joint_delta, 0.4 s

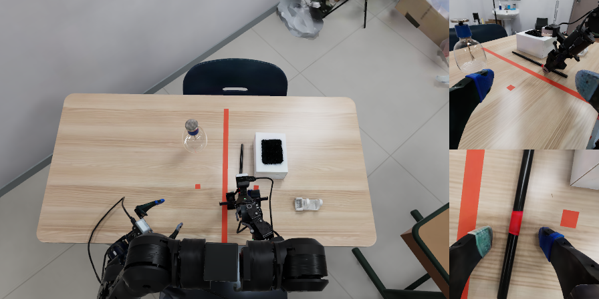R joints -2 6 -30 72 12 -20 -32, 264 -58 14, 54 8 -84, 14 -99 0, 51. L joints 21 -30 4 53 24 -36 -83, 164 173 138, 65 -76 6, -76 -65 2, 93. Camera -30 11 1179, 37 -1 -93, 2 -100 1

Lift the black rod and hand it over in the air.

R503500499494502499502449
